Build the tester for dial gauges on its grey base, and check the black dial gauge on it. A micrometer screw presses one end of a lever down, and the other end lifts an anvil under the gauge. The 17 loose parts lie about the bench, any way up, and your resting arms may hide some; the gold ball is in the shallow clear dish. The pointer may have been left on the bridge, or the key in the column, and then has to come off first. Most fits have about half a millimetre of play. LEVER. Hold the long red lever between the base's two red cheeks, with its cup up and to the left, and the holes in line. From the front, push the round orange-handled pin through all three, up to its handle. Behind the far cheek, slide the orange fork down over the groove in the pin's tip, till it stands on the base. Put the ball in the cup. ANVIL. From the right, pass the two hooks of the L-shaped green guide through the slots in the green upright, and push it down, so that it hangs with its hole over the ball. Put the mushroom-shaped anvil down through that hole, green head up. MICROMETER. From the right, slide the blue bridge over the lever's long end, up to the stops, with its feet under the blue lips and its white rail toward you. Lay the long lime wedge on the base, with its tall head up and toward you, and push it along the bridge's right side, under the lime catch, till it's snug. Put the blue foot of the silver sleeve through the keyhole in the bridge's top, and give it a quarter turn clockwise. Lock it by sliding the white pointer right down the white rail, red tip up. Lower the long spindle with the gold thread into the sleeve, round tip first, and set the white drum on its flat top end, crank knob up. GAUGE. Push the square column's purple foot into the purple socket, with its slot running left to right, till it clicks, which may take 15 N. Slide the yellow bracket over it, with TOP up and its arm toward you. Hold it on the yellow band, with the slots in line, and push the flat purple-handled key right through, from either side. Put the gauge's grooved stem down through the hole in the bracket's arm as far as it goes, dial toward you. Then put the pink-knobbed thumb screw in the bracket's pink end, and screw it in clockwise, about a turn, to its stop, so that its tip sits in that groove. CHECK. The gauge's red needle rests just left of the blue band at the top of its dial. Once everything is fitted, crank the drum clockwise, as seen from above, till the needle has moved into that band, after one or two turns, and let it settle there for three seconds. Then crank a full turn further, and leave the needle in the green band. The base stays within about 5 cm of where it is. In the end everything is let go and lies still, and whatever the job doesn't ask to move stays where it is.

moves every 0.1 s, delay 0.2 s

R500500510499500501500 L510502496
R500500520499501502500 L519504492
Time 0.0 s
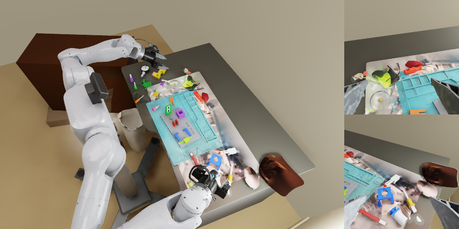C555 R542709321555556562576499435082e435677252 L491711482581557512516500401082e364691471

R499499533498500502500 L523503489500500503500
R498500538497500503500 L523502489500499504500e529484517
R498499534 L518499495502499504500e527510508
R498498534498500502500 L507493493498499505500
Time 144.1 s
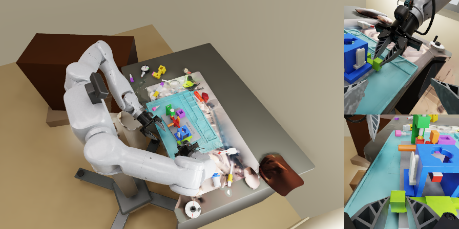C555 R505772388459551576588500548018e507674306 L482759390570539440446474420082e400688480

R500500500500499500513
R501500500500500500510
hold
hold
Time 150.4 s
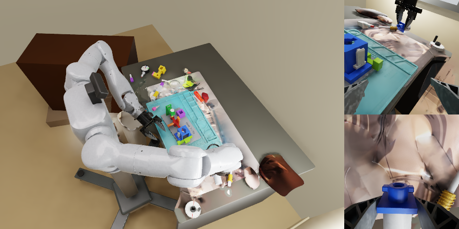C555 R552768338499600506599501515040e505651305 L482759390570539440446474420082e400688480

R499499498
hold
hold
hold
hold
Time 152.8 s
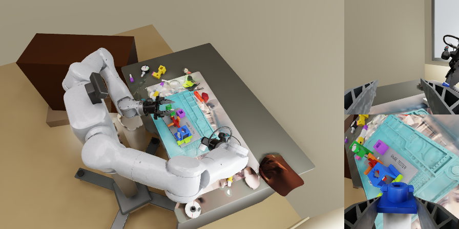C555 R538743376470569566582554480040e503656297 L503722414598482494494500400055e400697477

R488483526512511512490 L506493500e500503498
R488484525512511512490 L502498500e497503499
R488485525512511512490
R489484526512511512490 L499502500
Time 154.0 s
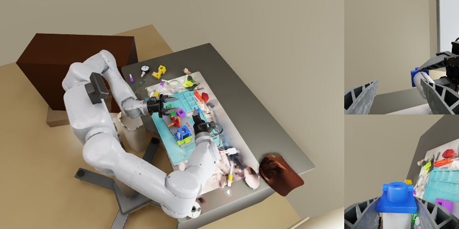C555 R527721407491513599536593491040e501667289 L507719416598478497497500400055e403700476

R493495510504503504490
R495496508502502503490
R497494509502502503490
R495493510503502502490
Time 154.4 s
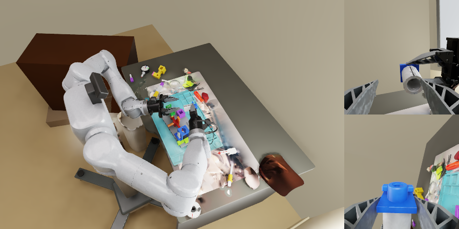C555 R524718413498505600528596496040e501670291 L507719416598478497497500400055e403700476

R496495508502502502490
R496497506
R497496506502501501490
R497496506
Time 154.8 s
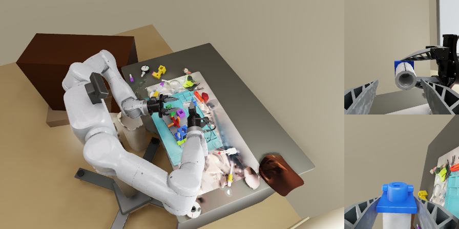C555 R523716416501502600525597497040e502670291 L507719416597478497497500400055e403700476

R496497506502501502490
R497497506
R498498504
R499498502
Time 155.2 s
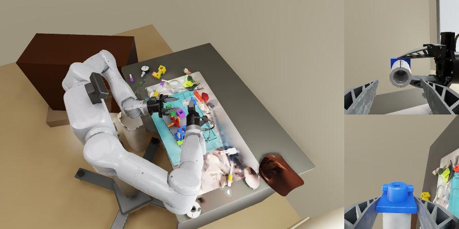C555 R523715418503500600523597499040e502670292 L507719416597478497497500400055e403700476

hold
hold
hold
hold
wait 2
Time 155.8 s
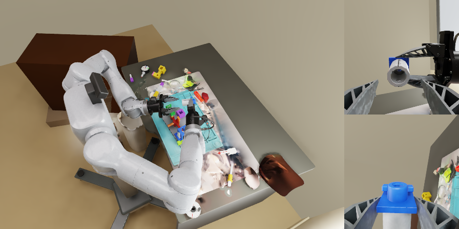C555 R522715418503500600523597499040e502671293 L507719416597478497497500400055e403700476

hold
L509498501
L516496501500501501500
L514494500
L512491500
L512494499
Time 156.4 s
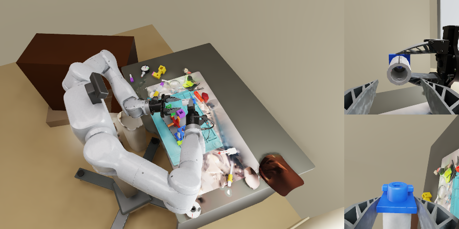C555 R522715418503500600523597500040e502671293 L510719416598480497497500400055e404700476

L513493499
L511494499
L510494499
L507494499
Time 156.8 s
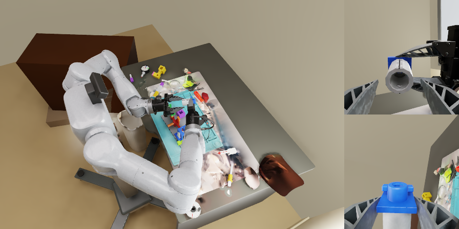C555 R522715418503500600523597500040e502671293 L514718416598480497497500400055e406699475

L507494499
L508494499
L507494499
L505495499500501499464
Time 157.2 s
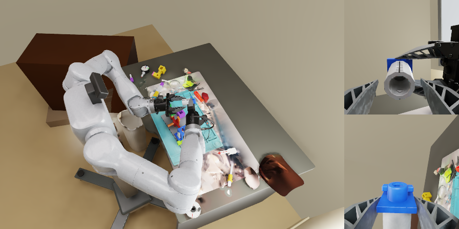C555 R522715418503500600523597500040e502671293 L517718416598480497497500400055e408700475

L503496499500501499464
L502496500500500499477
L502496500500500499486
L502496500500500499486
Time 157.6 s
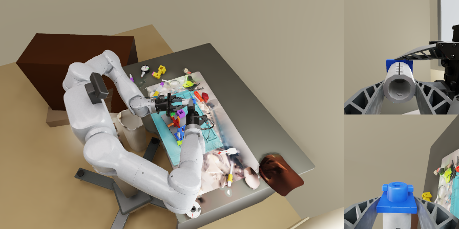C555 R522715418503500600523597500040e502671293 L518717416598480496496500400033e409699475

L501497499500500499486
L501497499
L501497499
L500498500
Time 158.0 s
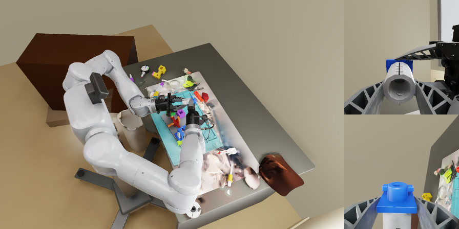C555 R522714418503500600523597500040e502671293 L518717416598479496496500400034e409699475

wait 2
R499501500500500500515
R499501500500500500515
R500501500500500500512
hold
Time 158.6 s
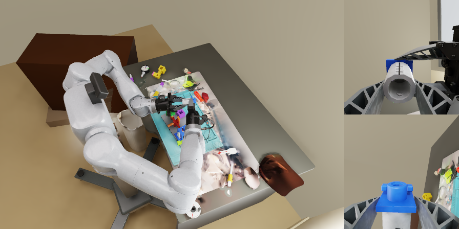C555 R522714418503499600523597500047e502671293 L518717416598479496496500400034e409699475

hold
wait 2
R501501488
R501501477
R510513477500502495527
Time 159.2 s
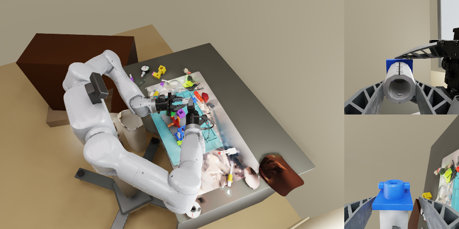C555 R522715418502500600523597500053e502671292 L518716416598478496496500400034e409699475

R517523484500504490527
R514523491499503492516
R499525492498503491500 L500496497502502504490
R491528491498504487500 L500491495505504508490
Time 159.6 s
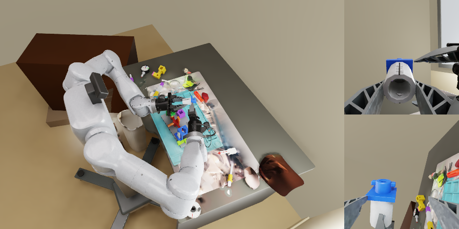C555 R526720410505499600531595499079e501672289 L518716416598479496496500400034e409699475

R487528491499503490500 L500485497505503506490
R482524489499503492500 L500488499505503506490
R477524487499503491500 L500494498505504508490
R474525484499503491500 L500493499506504508490
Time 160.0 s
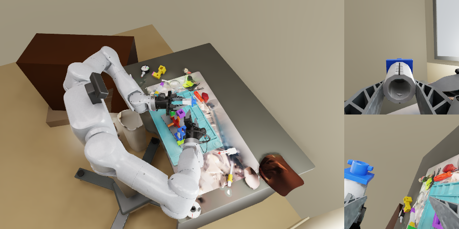C555 R523730407510500599546589495080e501676290 L518715414599489491492505400034e407694477

R483518489499502494500 L501493500504503505490
R481515488499502495500 L501494500504503505490
R477515486499503493500 L500497499506504508490
R471520482499503494500 L500495499506504508490
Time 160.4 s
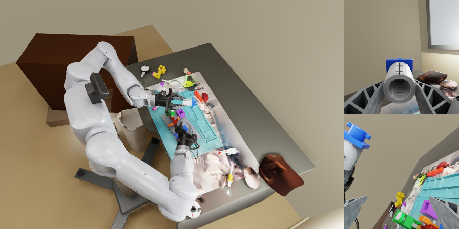C555 R515738402514500599557582493080e499679289 L518714413599501485485511402034e405689480

R480514488499502496500e494510493 L501493500504502504490
R479513488499501497500e493509491 L501495499504503505490
R476510485500502495500 L500499498505504508490
R470514482499502495500 L501496499506504508490
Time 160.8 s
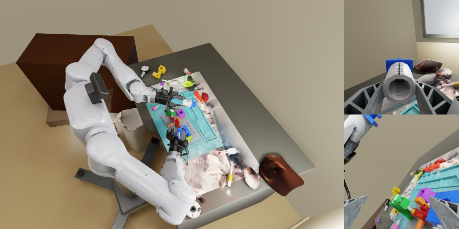C555 R505744397516499599564576490080e498683287 L517715411597513481479516404034e404685481

R479511488 L502495500504503505490
R480508488e491509490 L502495499506504507490
R475507486500501499500e487510486 L500500498509506512490e504492501
R484506489 L501497496509507513490e508491500
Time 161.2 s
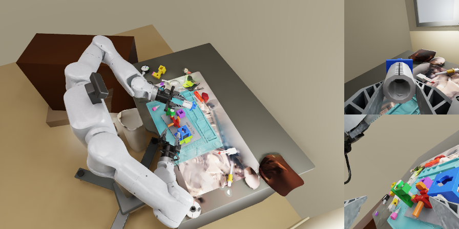C555 R495748392517499598568572489080e496686285 L517716410593527477471519406034e404681482

R495503496 L501498496509507513490
R501498500 L502500496509507513490
Re493503492 L503500496509507513490
Re491504491 L503501496510507514490
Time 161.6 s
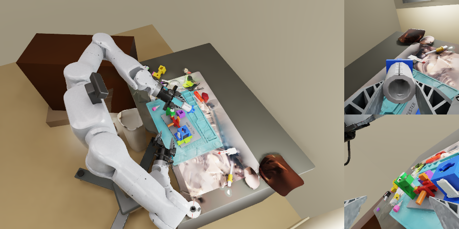C555 R490750389518499598568572488080e493688282 L515719409582549473457524413034e408677482

R502501498 L503502496510507514490
L503503495509507513490
L503504495509507513490
L502507496509507514490
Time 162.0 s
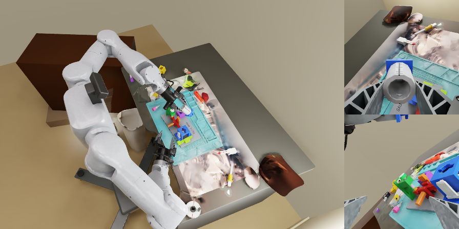C555 R490749389519499598568572487080e491689280 L515722407566570473443524422034e417672480

Re492504492 L502508496510507514490e533468484
Re491505492 L502509496510507514490e533463481
R501501498 L503509498511507514490
L503510498511507515490
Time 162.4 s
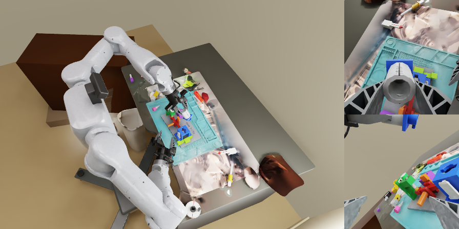C555 R490749389518499598568572488080e490689279 L514726404547585477430520431034e429663474

L503512496510507515490
L504512498511507514490
L503514499511507514490e531469457
Re493504494 L502517499511506513490
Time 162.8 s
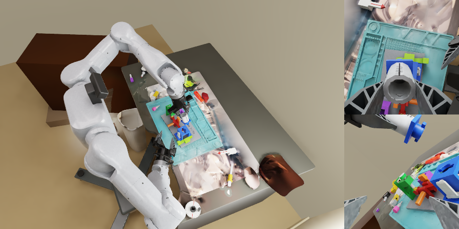C555 R490749389519499598568572488080e489690278 L513732403524596485419511442034e442652463

Re493504494 L504518500510506512490
L503515499507504509490e520487462
L504511500504502504490e511489473
L503509502503501501490
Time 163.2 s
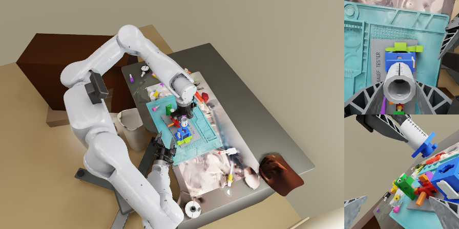C555 R490749389519499598568572488080e487690277 L512739401504600496413502451033e453645448

L502508501
L501508499e504494487
Re494504496 L500509499500500501490e504491484
Re494504495 L502505504
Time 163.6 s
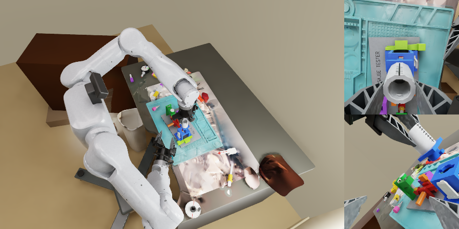C555 R490749389519499598568572488080e487691276 L513743401502600499412501452033e456642441

L503502502
L502503500501500501490e503494487
L502505500e503493484
L502502502
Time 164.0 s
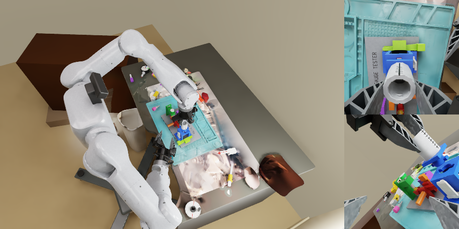C555 R490749389519499598568572488080e486691275 L512746401500600499412500452033e457641437

L502499502
L502498501
L502498501
L502498501
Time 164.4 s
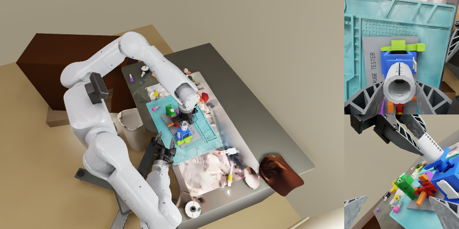C555 R490749389519499598568572488080e486691275 L512747401500600500412500452033e458640433

L502499500
hold
hold
hold
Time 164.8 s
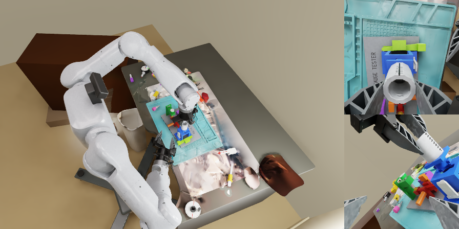C555 R490749389519499598568572488080e486691275 L513747401500600500412500452033e458640433

hold
L500498500
L500497500
L499499501
L498503502501500500490e501494489
L498505502e501494487
L499505505503500500490
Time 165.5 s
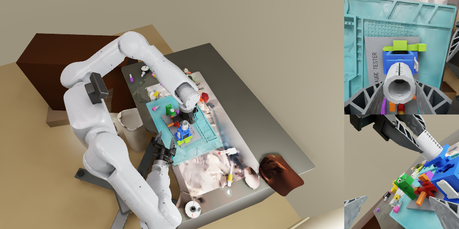C555 R490749389519499598568572488080e486691275 L513747401500600500412500452033e457639433

L499504503
L499503501
L499506500e502499492
L499508499e503501491
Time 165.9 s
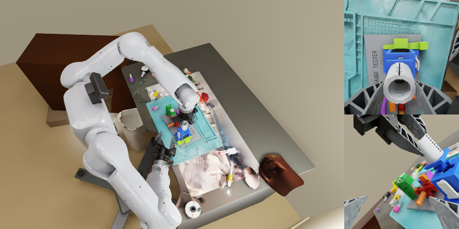C555 R490749389519499598568572488080e486691275 L513748402500600502412501452033e458638430

L500506501
L500505501
L500508500
L500508500
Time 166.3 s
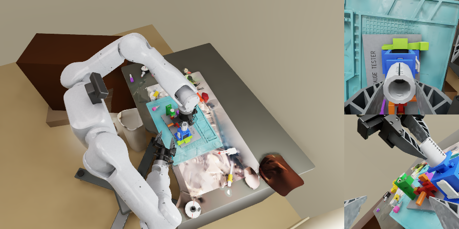C555 R490749389519499598568572488080e486691275 L513750402500600502412501452033e458638428

L500500500
L500500500
hold
hold
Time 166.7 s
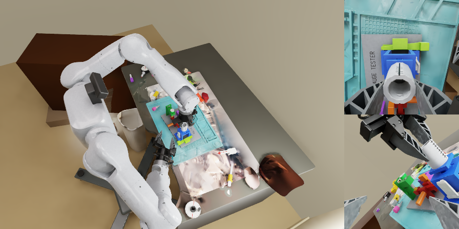C555 R490749389519499598568572488080e486691275 L513751402500600502412501452033e459638428

hold
L500500501
L500499501498500500490
L500502501
L500506501
L500506500
L500507500
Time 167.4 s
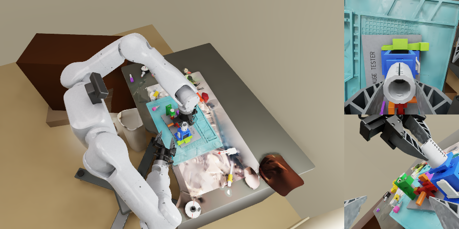C555 R490749389519499598568572488080e486691275 L513751402500600501412500452033e458638428

L500508500
L500507500
L500504500
L500500500
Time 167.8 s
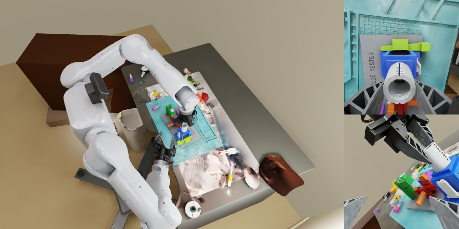C555 R490749389519499598568572488080e486691275 L513753402500600500412500452034e459640429

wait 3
L501500500500508500490
L501500501500517500490
L501501501500520500490
L501501501500520500490
L502501500500519500490
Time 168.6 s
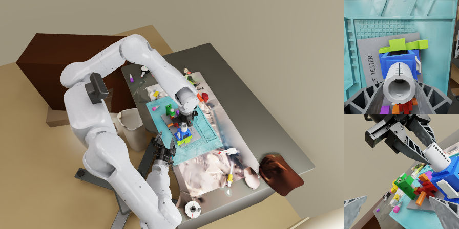C555 R490749389519499598568572488080e486691275 L513753402500600500406500466034e459640428

L502501500501519500490e501503502
L502501500501520500490e500503504
L501501500499519500490
L501501501499519500490
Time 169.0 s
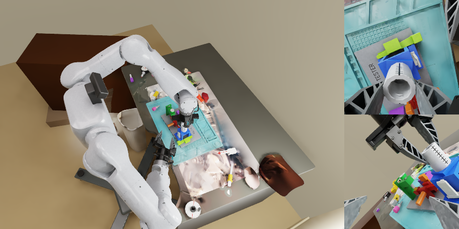C555 R490749389519499598568572488080e486691275 L514753402500600501400500495034e459639426

L502501500500519500490
L502501500500519500490
L502501500500520500490e500503503
L502501500500520500490e500503505
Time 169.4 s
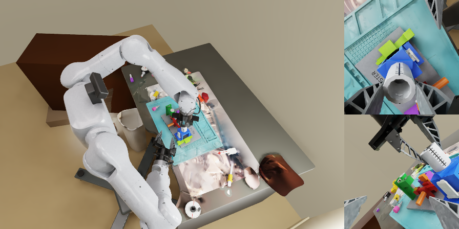C555 R490749389519499598568572488080e486691275 L514753402500600500403500523034e460640427

L501501499500519500490
L501501500500518500490
L502501500500519500490
L502501499500519500490
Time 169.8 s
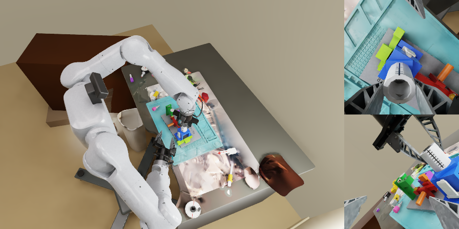C555 R490749389519499598568572488080e486691275 L515753402500600500413500550034e460640427

L501501499500519499490e500503506
L501501499500519499490e500504507
L501501499499519500490
L501501499500519500490
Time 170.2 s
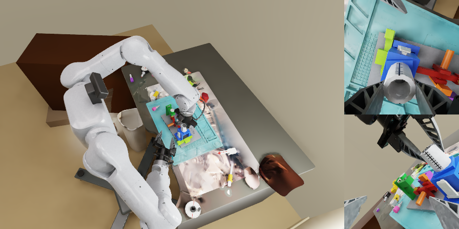C555 R490749389519499598568572488080e486691275 L515753402500600501432500573034e460640427

L501501499500519500490
L501501499500511500490
Le500503504
Le500503504
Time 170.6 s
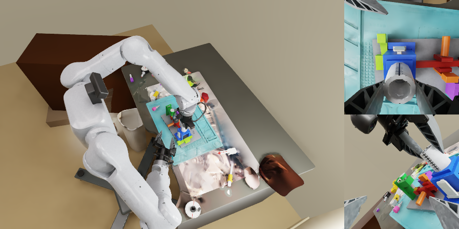C555 R490749389519499598568572488080e486691275 L516753401500600500453500588034e460641428

L500500500
hold
hold
hold
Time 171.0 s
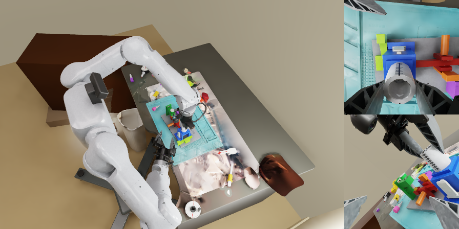C555 R490749389519499598568572488080e486691275 L516753401500600500454500589034e460641428

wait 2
R511503497497503499466 L500500500500500500514
R522506494494506497466 L500500500500500500513
R531506492491510495468 L499490500500500500510
R534506491488513495486 L498480500
R534506491487514495493 L495475505496497500516
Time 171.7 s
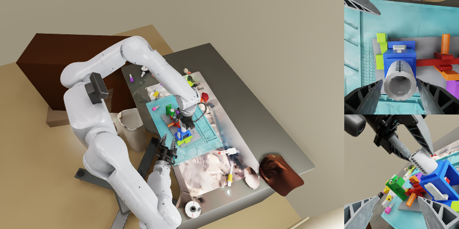C555 R496752387525505597569569478047e485690274 L516753401501600500454500589044e459641429

R533506491488514495500 L493476509491493499516
R533506491488513495500 L491487513487490499524
R533505491488513495500 L490495512486489499516e482501538
R533505491487513495500 L489501512486489500516
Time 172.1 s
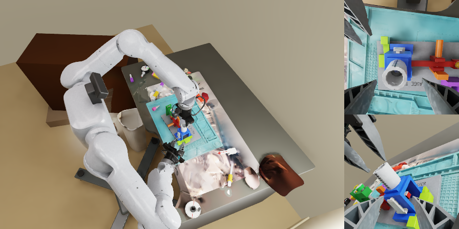C555 R510756382545521587566558452037e485687272 L514745403501600491448508585062e455637435

R532505492487513495500e502503503 L488503510485489500509
R532504494488513494500e504506506 L487504510485489501505
R531506493488513495500 L486504511485488501500
R530508494488513496500 L487504510485488500500
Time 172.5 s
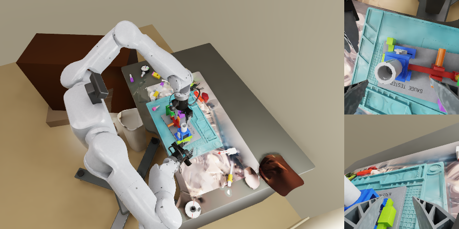C555 R524759377563533571558541429036e486686273 L511744407506596472436525573081e448638449

R532506494488513495500 L486505510485489501500
R532505495488512494500 L486505510484489501500
R533505495488512494500 L487504510484489500500e475519529
R534506496488512495500 L487504510485489501500
